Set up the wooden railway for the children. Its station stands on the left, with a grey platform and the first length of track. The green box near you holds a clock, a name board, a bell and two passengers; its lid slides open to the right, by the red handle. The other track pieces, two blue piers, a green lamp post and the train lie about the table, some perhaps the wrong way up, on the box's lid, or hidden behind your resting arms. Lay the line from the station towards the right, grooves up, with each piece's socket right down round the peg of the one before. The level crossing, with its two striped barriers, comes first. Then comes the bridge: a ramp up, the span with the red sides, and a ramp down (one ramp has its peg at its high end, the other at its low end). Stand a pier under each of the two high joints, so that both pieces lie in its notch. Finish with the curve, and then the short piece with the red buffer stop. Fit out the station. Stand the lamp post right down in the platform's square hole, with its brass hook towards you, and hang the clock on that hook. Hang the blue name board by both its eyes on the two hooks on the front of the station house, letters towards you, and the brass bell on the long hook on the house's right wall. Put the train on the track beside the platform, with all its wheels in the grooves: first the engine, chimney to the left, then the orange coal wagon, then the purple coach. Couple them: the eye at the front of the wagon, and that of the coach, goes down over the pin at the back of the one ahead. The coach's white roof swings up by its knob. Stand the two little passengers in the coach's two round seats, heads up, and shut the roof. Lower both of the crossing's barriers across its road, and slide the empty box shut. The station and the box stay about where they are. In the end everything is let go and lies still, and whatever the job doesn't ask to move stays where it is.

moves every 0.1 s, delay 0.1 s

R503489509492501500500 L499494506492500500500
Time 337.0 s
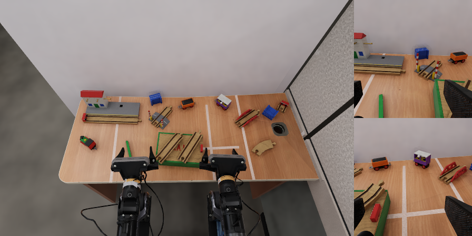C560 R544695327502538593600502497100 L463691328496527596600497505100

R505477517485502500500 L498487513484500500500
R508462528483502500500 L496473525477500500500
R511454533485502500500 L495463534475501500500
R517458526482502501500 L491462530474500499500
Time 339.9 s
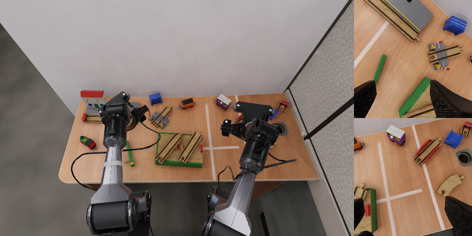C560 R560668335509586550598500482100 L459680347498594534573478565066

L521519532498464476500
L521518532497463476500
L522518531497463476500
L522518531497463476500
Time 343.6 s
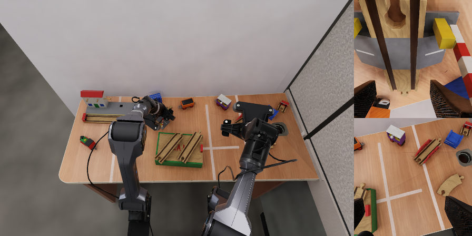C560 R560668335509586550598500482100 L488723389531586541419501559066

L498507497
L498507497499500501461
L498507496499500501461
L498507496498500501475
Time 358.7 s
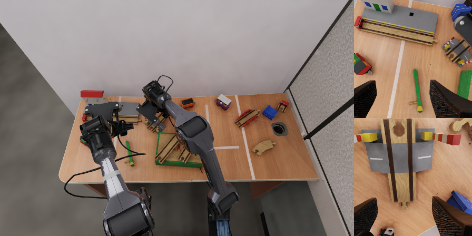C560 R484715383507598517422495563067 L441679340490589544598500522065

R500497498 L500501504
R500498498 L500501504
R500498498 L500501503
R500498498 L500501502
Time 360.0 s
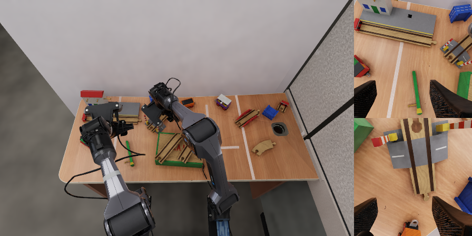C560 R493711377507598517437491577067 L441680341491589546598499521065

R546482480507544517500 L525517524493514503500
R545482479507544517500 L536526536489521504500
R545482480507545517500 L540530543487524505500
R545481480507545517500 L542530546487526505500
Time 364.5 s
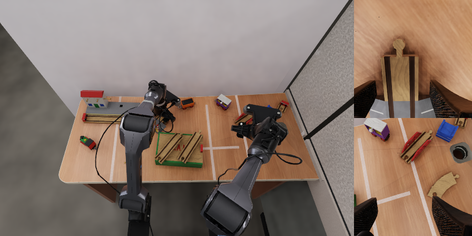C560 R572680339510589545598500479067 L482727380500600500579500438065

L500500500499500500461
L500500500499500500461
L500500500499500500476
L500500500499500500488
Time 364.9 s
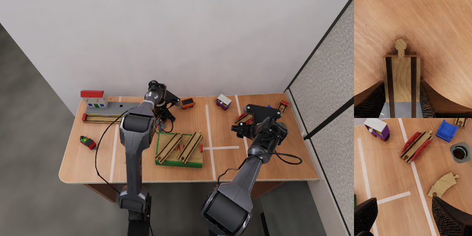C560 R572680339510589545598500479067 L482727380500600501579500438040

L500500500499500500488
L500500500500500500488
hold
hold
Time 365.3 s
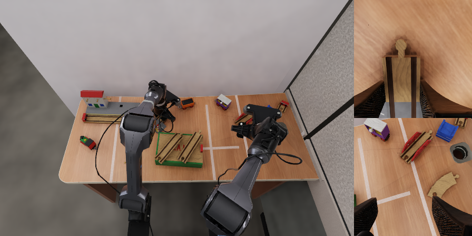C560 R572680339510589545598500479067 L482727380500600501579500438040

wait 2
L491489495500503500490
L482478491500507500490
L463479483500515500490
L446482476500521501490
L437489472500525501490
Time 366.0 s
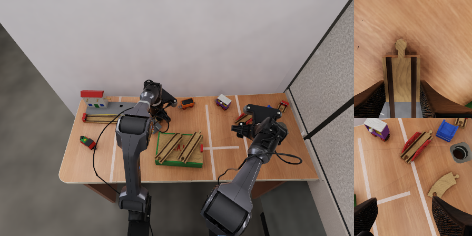C560 R572680339510589545598500479067 L476723377500600500572500430040

L435493472501527501490
L435494474502528501490
L435493475503529501490
L436493475503529502490
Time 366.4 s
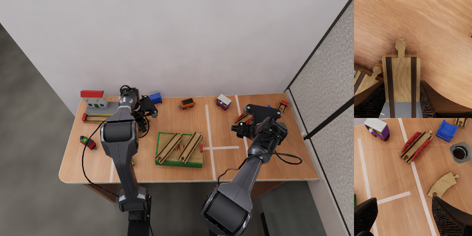C560 R572680339510589545598500479067 L455722367501600497549497413040

L436494475503529502490
L448501481503522502490
L461509486503516502490
L479507493502509501490
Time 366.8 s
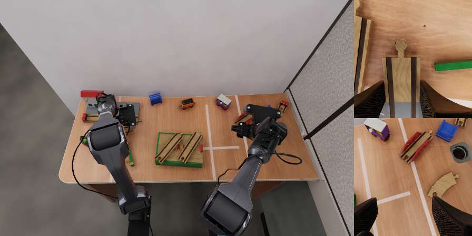C560 R572680339510589545598500479067 L435722359501600498523498403040

L490503498502505501490
L496500500
L498500500
hold
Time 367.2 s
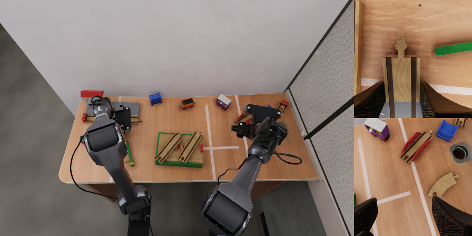C560 R572680339510589545598500479067 L432723358500600500517500401040

L498503499
L498506499
L498506500
L498508499501499500490
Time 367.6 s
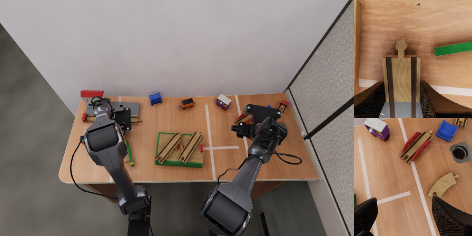C560 R572680339510589545598500479067 L432724358500600500517500401040

L497509499
L497508499
L498505500
L499503500
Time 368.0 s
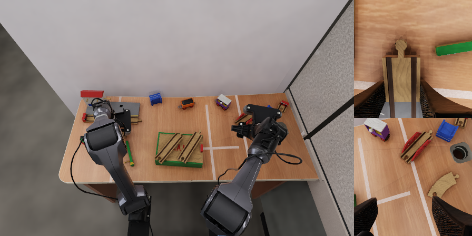C560 R572680339510589545598500479067 L431727358500600501517501401040

hold
hold
L500501500501500499514
L500501500501499499514
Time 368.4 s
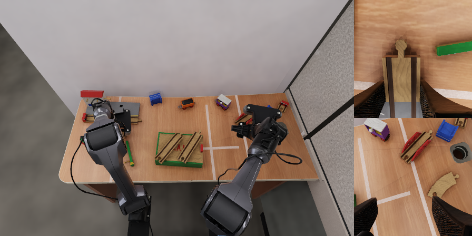C560 R572680339510589545598500479067 L431727358500600501517501401041

L500501500501499499511
hold
hold
hold
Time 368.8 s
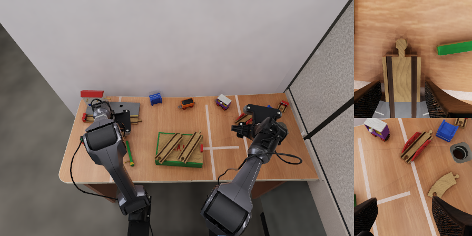C560 R572680339510589545598500479067 L431727358501600502517501402053

hold
L500486500
L500472500
L499459500
L499451499
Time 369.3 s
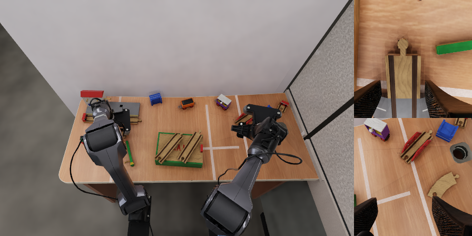C560 R572680339510589545598500479067 L431724358501600502518502402053

L500464498
L501479498
L501491498
L500494499
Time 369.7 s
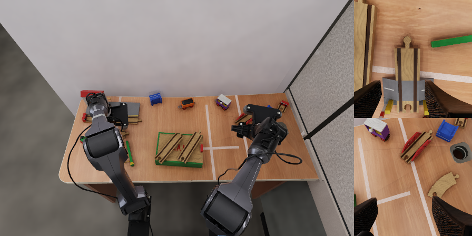C560 R572680339510589545598500479067 L431715358501600502518502402053

L500494500
L500494500
L500495500
L500496500
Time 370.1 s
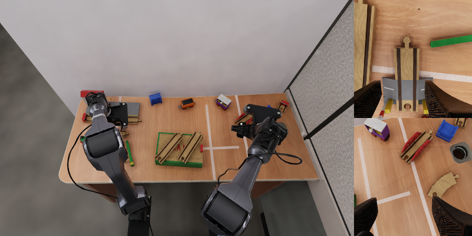C560 R572680339510589545598500479067 L431714358501600502518502402053

L500497500
hold
hold
hold
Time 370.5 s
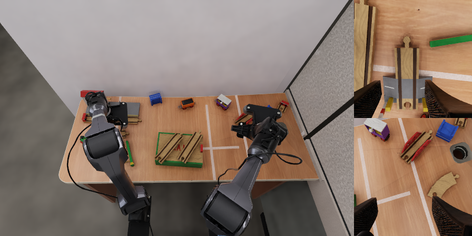C560 R572680339510589545598500479067 L431713358501600502518502402053

hold
L501500500500489500512
L501499500501478500512
L501499500503465500507
L502499500503459500500
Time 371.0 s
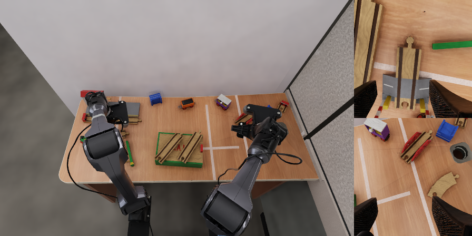C560 R572680339510589545598500479067 L431712358501600503531503405064

L502501500504456500500
L501501501504455500500
L501501502504455501500
L501500503505456501500
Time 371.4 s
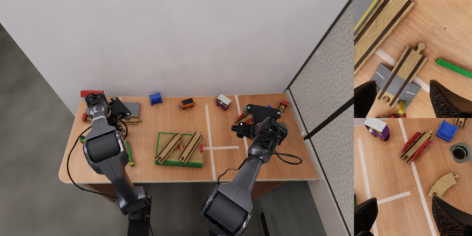C560 R572680339510589545598500479067 L432711357499600505572504431065

L501500502505456501500
L500500503505456501500
L500501503505456501500
L500500503505456501500
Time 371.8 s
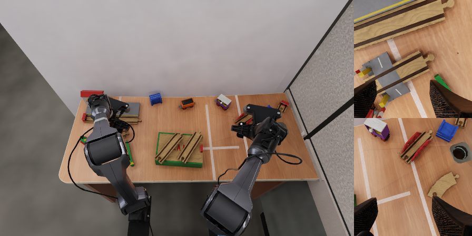C560 R572680339510589545598500479067 L432711357495600507596506474065

L500500503505455501500
L500500503505456501500
L501500503505456502500
L501500502504456502500
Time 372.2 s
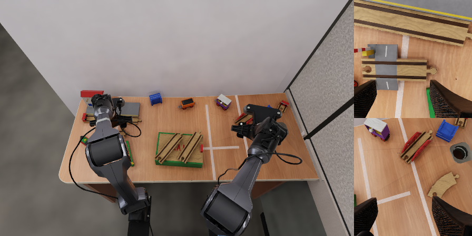C560 R572680339510589545598500479067 L433710357491599507597507524065

L501500502505456501500
L500500501505456501500
L500499501504455501500
L501499500503456501500
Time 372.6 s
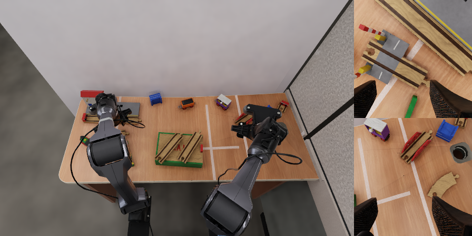C560 R572680339510589545598500479067 L433710358487599506573506568065

L501499501504456501500
L501500501503456501500
L501501501503456501500
L501501501503456500500
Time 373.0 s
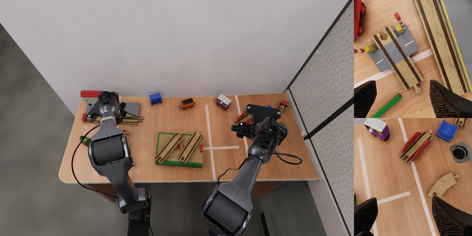C560 R572680339510589545598500479067 L434708358484599503531502595065

L499508500502461500500
L498515500501467501500
L498514500500480501500
L499510500500490501500
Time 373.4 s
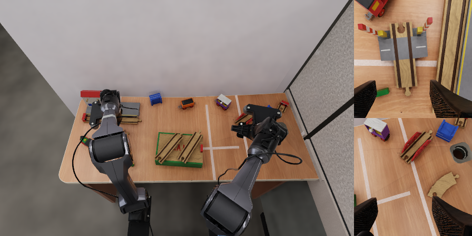C560 R572680339510589545598500479067 L434709358484599499489499599065

L499507501500497501500
L499506501
L499506500
L499506500
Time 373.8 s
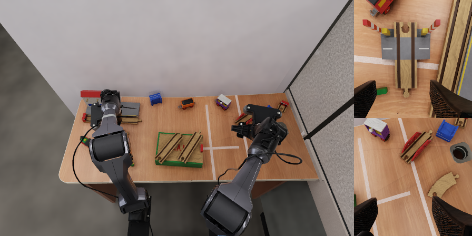C560 R572680339510589545598500479067 L434710358484599498483499599065

L499506500
L500504501
L500502501
hold
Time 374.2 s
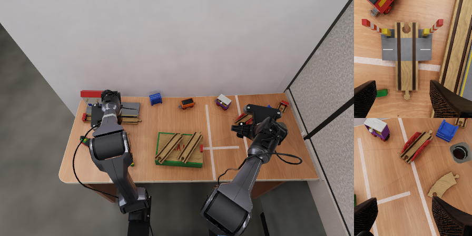C560 R572680339510589545598500479067 L434711358484599497483500599065

hold
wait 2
L498511500
L495523500
L493532501
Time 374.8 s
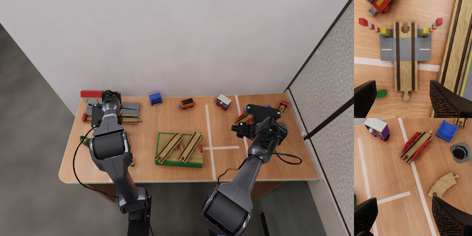C560 R572680339510589545598500479067 L434713358484599498483500599065

L491535501500500501500
L492528500
L493521500
L495510500
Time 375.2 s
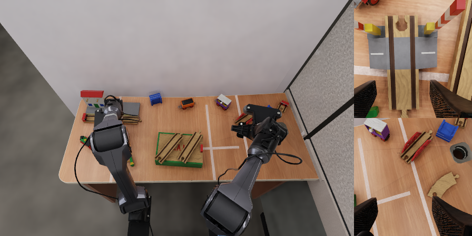C560 R572680339510589545598500479067 L432724358483598497485500599065

L496504500
L497500500
L497500499
L497500499
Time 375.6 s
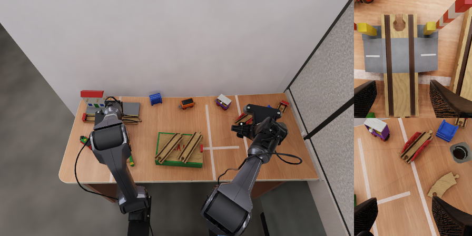C560 R572680339510589545598500479067 L432726358483598498485500599065

L497500499
L498500499
hold
L499500500500500500461
L500500500500500500461
